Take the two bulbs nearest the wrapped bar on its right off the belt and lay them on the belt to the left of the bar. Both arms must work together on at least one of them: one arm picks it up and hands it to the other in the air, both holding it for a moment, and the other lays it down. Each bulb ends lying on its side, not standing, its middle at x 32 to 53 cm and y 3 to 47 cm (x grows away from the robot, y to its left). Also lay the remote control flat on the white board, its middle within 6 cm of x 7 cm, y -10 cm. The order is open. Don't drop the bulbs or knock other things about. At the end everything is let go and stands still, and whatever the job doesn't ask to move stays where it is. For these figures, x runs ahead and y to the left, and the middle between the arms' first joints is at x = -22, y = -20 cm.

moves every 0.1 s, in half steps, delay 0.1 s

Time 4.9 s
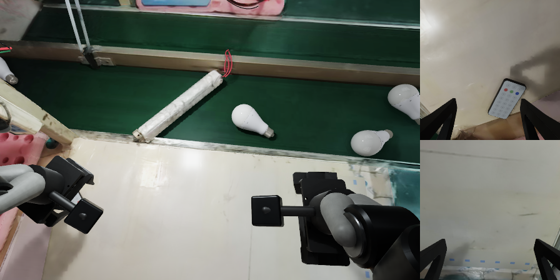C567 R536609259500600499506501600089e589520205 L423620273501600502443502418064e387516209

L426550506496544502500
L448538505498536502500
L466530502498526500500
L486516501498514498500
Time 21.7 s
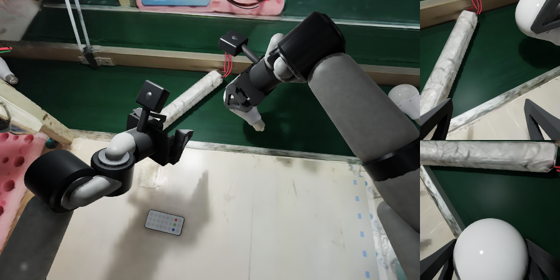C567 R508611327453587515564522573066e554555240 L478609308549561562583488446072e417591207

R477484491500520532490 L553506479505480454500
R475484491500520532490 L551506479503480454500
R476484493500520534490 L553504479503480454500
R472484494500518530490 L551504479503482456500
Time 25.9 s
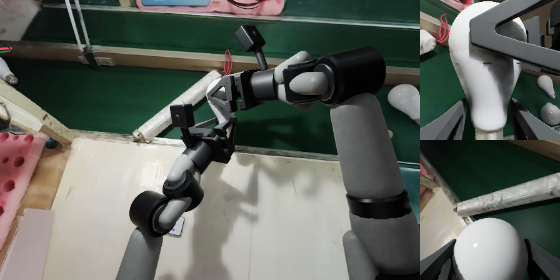C567 R499602324427561530566550556072e551575231 L505611313555522581574442466045e450603193

L498496502
L498494502
L500494502
L500496502
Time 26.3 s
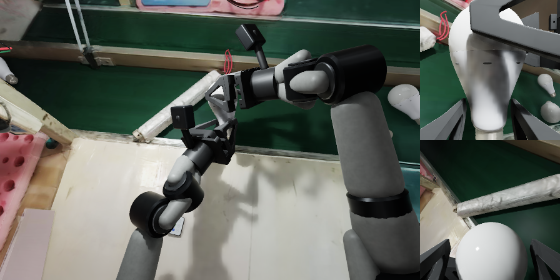C567 R499602325427561531566550556080e551575231 L505611312555522581573441466045e450603193

R518486491
R533472484
R563454474
R580448465
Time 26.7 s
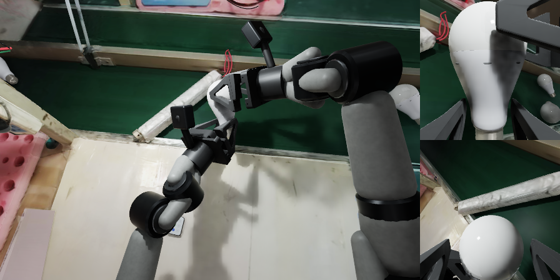C567 R503598323427562531566550556080e554575230 L505611312555522581573441466045e450603193

R596458458 L472504508494494508490
R603476450 L443508515489490517490
R601492448e581476443 L403512528482484527490e511500515
R593496450e577472443 L378512535478478533490e520498527
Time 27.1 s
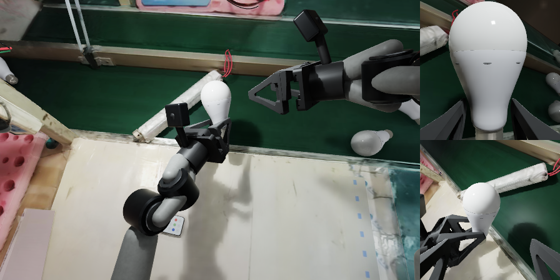C567 R522589315427561531566550557080e567572223 L498613313550531581579445472045e450603195

R572496464 L368512538476474535490
R557498475 L368510540476474537490
R521498483 L362510540476474539490
R503500490 L366510538474474538490e518480567
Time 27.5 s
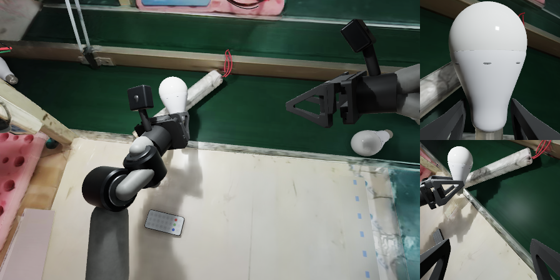C567 R535588309428562531567549555080e577567215 L473616320526555580593463495045e451601202

R496498496 L364516536472474538490e520476569
R496498496e512488495 L370514536474476536490
R498498496e514486495 L372510539474478536490
R504502500 L362510536474474540490
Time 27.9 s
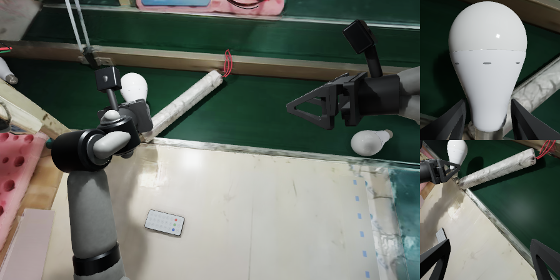C567 R535588308427561531565550556080e578567214 L446620327497572569598489516044e452596216

L372514534476476535490e496454572
L382520533478480531490e500450570
L422538533485488519490
Re512486495 L450544535493494510490
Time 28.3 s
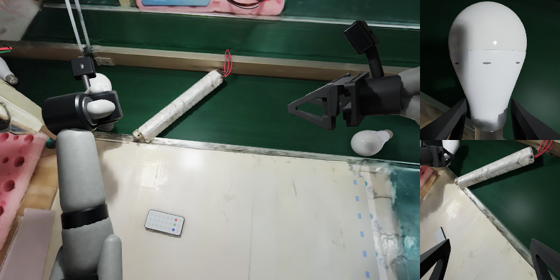C567 R535588308427561531566550556080e579566214 L422626333469579553594516531044e450588229

Re514482495 L464554528496496506490
R504500500 L469556524e510466533
L481544515e517474525
L499534510
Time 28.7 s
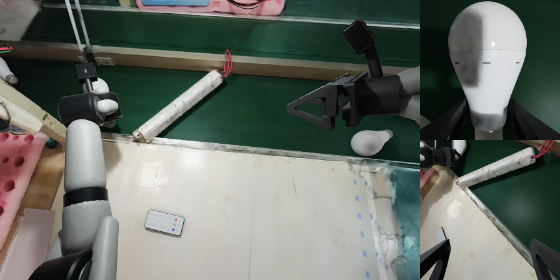C567 R535588308427561530566550556080e580564214 L414638337464579550592521533044e450582236

L506520508
L496506506
Re512484495 L490506499e514492507
Re512482495 L492506498e518490507
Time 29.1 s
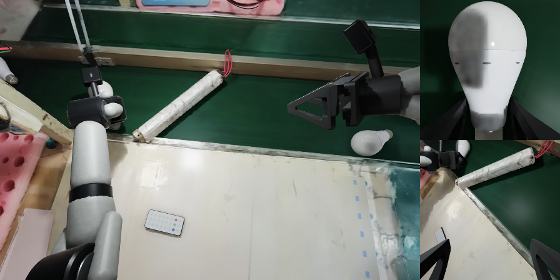C567 R535588308427561531566550556080e581563214 L415641339465578551592520533044e451580238

L502506500500500498514
R504498502 L504504500500502498512
L500504498498500498511
L496504496
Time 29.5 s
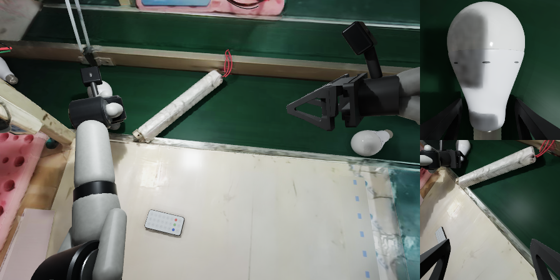C567 R535588308427561530566550556080e582562214 L416641339465578552592520533054e453579239

L494504496
L496502498
L498502498
L504476492
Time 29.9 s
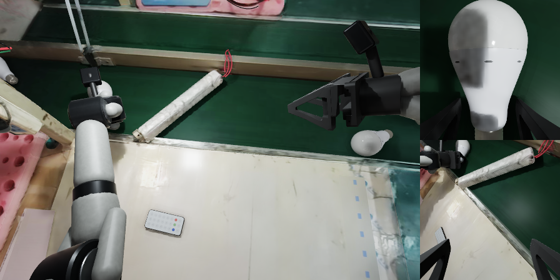C567 R535588308427561531566550556080e582561214 L415642339465579551592520533055e454579238

L509450483
L525430479506508498500
L540434472508516494500
L549444455511528487500
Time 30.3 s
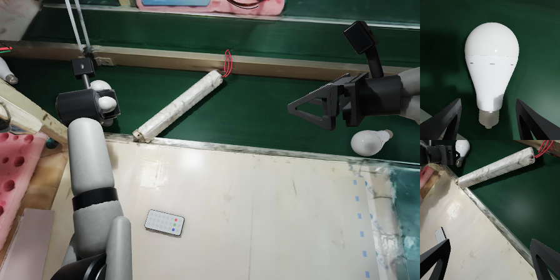C567 R535588308427561531566550556080e582561214 L418629337468577555594518530055e455585233

L553448445515536485500
Re508486498 L553448443517538485500
Re508484498 L559450448517540485500
L546460461513532487500
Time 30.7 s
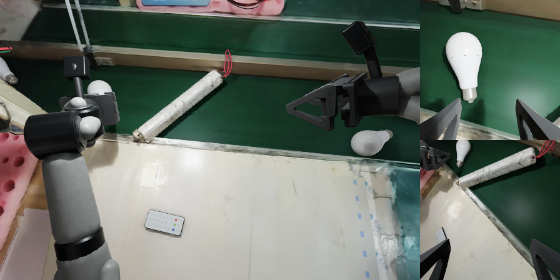C567 R535588308427561530565551556080e582560213 L429615328491571570600505508055e449595219

L534472470508522492500
L523490485502512496500
L516500493500506498500
L510504497
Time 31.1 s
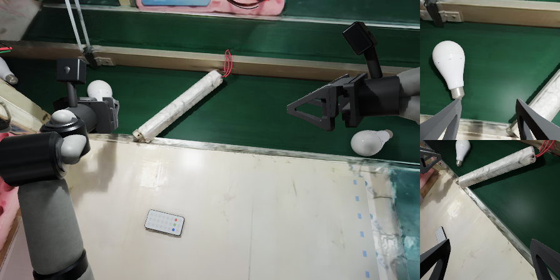C567 R535588308427561530566550556080e583560213 L433609324502567574600501496055e443598212

L510504497
L510504497
L510504497
L508504498
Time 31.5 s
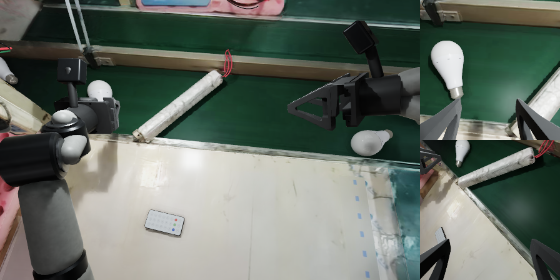C567 R535588308427561531566550556080e583559213 L434610324503567574600501496055e443598212

L504502498
hold
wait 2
R510508499502492496500
R524514499503484490500
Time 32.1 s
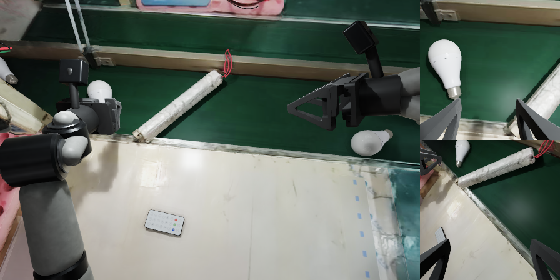C567 R535588308427561530565550557080e583558213 L435610323503568574600500495055e443598212

R544520497507474482500
R554520499509466475500
R560524497508462473500
R560522499510462473500
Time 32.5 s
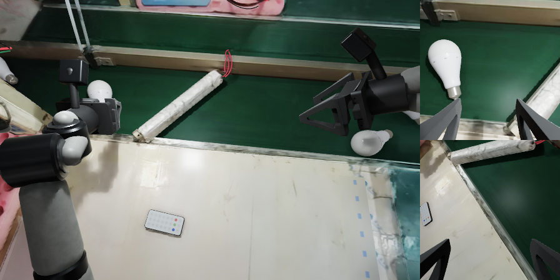C567 R543594308431570519558538572080e586549214 L435610323503568574600500495055e443598212

R560522499508462473500
R558526497506462474500
R556528497508462473500
R554528497509460475500
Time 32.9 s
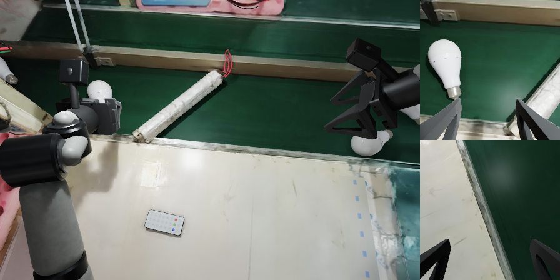C567 R556600307443582508543522588080e587543215 L435610323503568574600500495055e443598212

R552530495507460476500
R552532497507462476500
R550532497507460476500
R552532497506460474500e491492515
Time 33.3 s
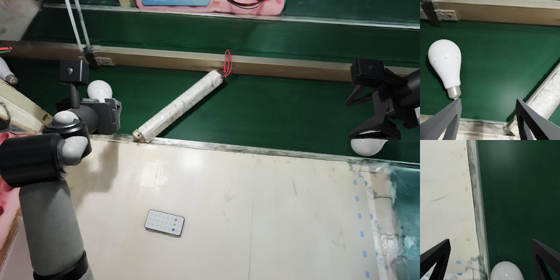C567 R569606307459591500520509598080e586543217 L435610323503568574600500495055e443598212

R552532497506460474500e491488517
R552528501508462473500
R554526505511462475500
R556530503509462475500
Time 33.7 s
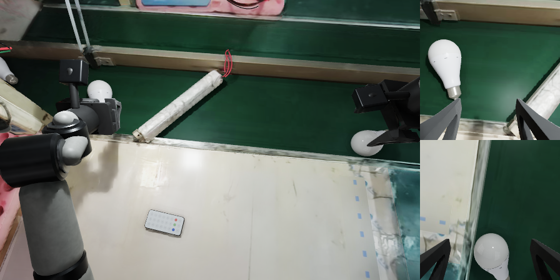C567 R580613306478597495492503600080e584542220 L435610323503568574600500495055e443598212

R558530505509466475500
R554528503509468477500
R540520506507474484500
R532516504505482490500e487500517
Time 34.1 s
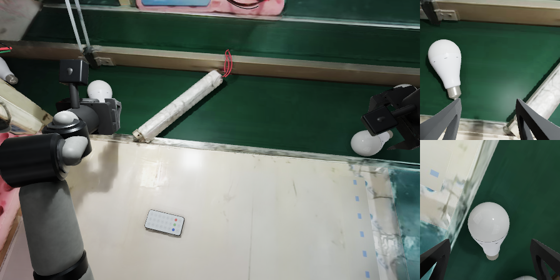C567 R593619305496600497468501595080e582543222 L435610323503568574600500495055e443598212

R512508505504490496500e491496513
R500498506
R494498504
R494500504
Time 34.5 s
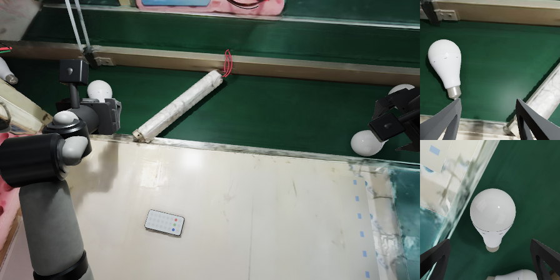C567 R597620306499600499464500593080e581543224 L435610323503568574600500495055e443598212

R494502504
R492502504
R494500502
R500500500
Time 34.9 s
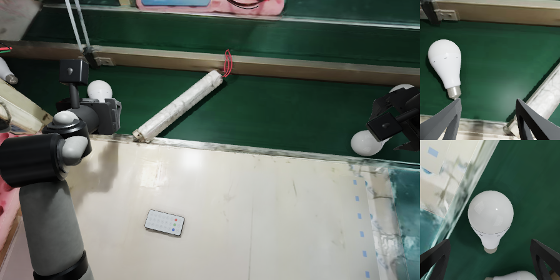C567 R596621306499600500463500593080e580543224 L435610323503568574600500495055e443598212

hold
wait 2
R502526498
R502552498500502500500
R498570496
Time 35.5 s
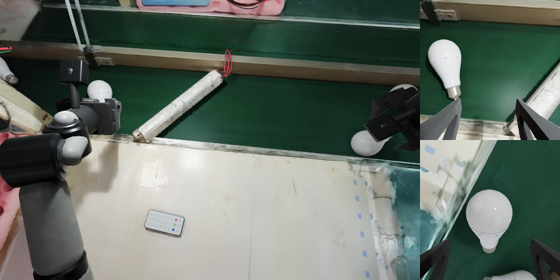C567 R597623307500600500462500593080e579544225 L435610323503568574600500495055e443598212

R492572496
R490554501
R488542503
R492524502
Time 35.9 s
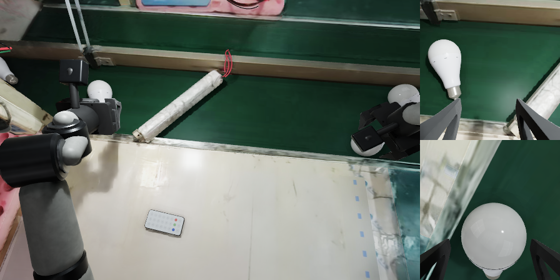C567 R597635306500600500463500593080e574550229 L435610323503568574600500495055e443598212

R492516500
R496510500
R498510500
R498506500498500500460
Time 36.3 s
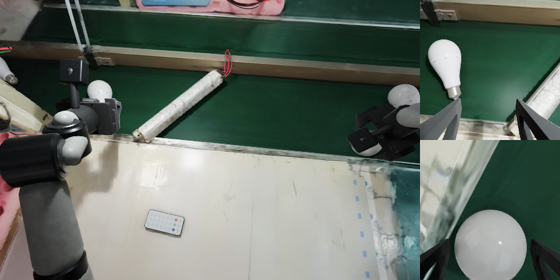C567 R597637306500600500463500593080e572552231 L435610323503568574600500495055e443598212

R494504500498500502460
R494502498500500502460
R498502498500500500460
R502504496498500500460
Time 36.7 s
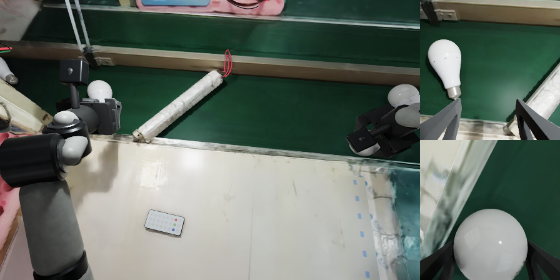C567 R596638307499600500462500593066e571552232 L435610323503568574600500495055e443598212

R504502498500502500460
R494478498
R498454498
R510422501
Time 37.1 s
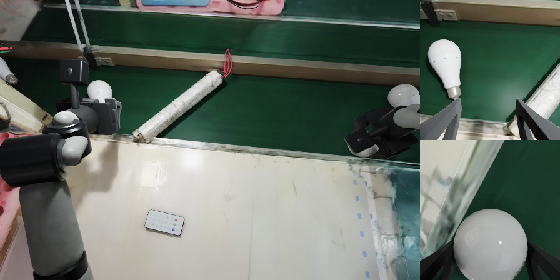C567 R593637306498600499462500593066e573550230 L435610323503568574600500495055e443598212

R526398502
R520408505
R514432501
R508466498
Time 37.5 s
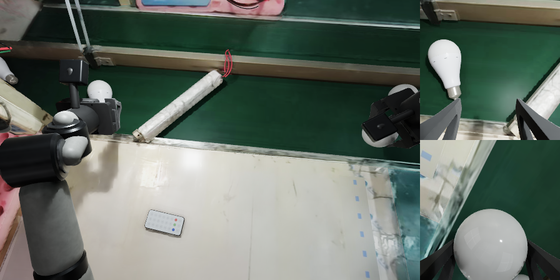C567 R595621307498600501463499593066e579541225 L435610323503568574600500495055e443598212

R506488496
R504496498
R504496498
R504496498
R502496498
R502496500
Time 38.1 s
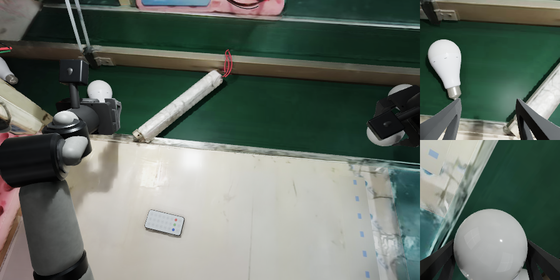C567 R596619306499600500463500593066e580540224 L435610323503568574600500495055e443598212

R500496502
hold
hold
hold
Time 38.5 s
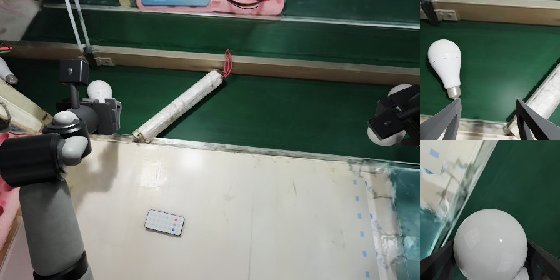C567 R596619306499600500463500593066e580539225 L435610323503568574600500495055e443598212

hold
R480496503494506508490 L508500500502502496518
R460494508491514515490 L518500497502506494518
R431490518487522523490 L526500492501510490510
R415486523486526529490 L532496492503512490500
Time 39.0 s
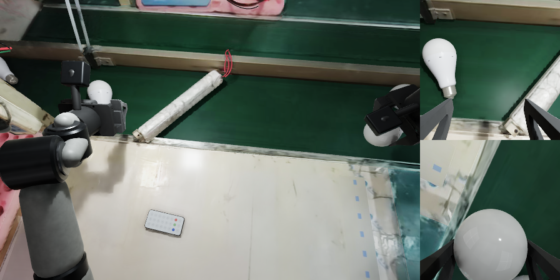C567 R591618306493600494470503595066e579540226 L437610323507567574600497492072e443599211

R405484526484528533490 L538496492505512488500
R405486524482530533490 L543500489505514486500
R403486524482532533490 L547498489505516484500
R399484524482532533490e468492530 L549496489505518484500
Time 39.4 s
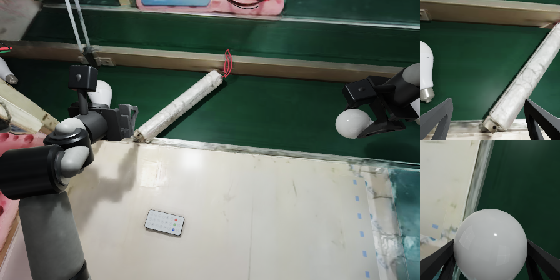C567 R573615310469594486489511599066e574541231 L444610320520564574598488483072e443600208

R401484524482530533490e466490530 L551496489507518484500
R405482524482530531490 L551496487507518484500
R401484524482530535490 L551498485505518484500
R403484522482530533490 L549496487505516484500
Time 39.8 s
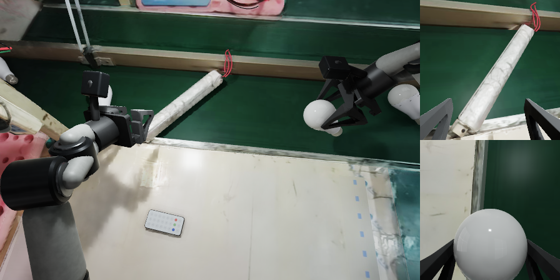C567 R554612314445582484507524597066e568541236 L455610318537558573593477471072e444601204

R403486522482532533490 L549496487507516484500
R405488520482532533490 L551496487507518484500
R403490522482530533490 L551496487505518484500e491502486
R403494520480530531490e477514511 L551496487505518484500
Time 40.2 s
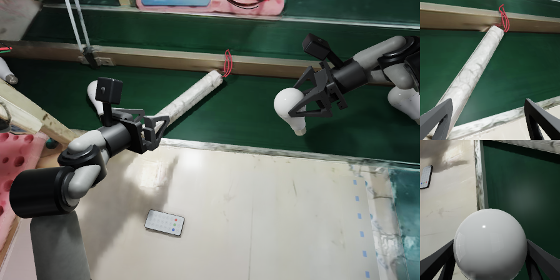C567 R536607319424564489521541589066e564543239 L465609315552550569585468459072e444602201

R401494520482530533490e479516509 L547498487505516486500
R403490522482530531490 L547504485503516484500
R409490521480532531490 L545504487503516484500
R405492520480532533490 L539502490505514486500
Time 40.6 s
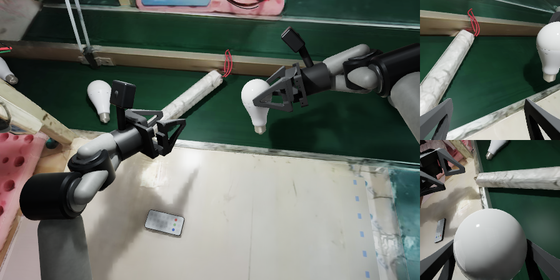C567 R515604324409541502529561574066e560547240 L476607312567540563575460447072e444602199

R411492519482530531490 L532500492503510490500
R419494517484528527490 L528502492501508490500
R437496514487522521490 L522500497502508492500
R450498509489516517490 L520502497502506494500e490500499
